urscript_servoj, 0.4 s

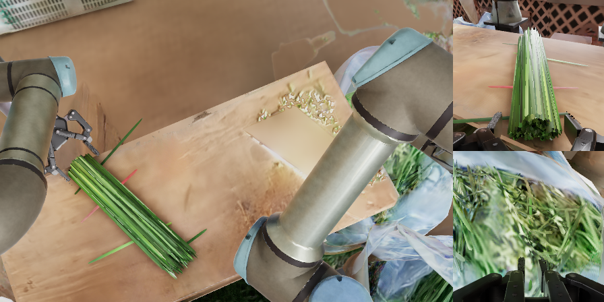R joints 27 -48 119 -161 -91 18, 348 -646 -159, 0 0 -100, 99 16 0, 18. L joints 73 -45 80 -76 -124 -24, 490 86 21, -77 -34 -54, -41 91 0, 76. Camera -16 -32 1353, 30 -13 -95, -39 -92 0
servoj([0.4675, -0.8338, 2.0697, -2.8123, -1.5814, 0.3217]) # right
rq_move(202) # right
servoj([1.2767, -0.7870, 1.3966, -1.3289, -2.1622, -0.4257]) # left
rq_move(34) # left

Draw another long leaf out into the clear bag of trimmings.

servoj([0.4675, -0.8823, 2.0758, -2.7702, -1.5813, 0.3217]) # right
servoj([1.2741, -0.7785, 1.3933, -1.3266, -2.1574, -0.4201]) # left
rq_move(133) # left
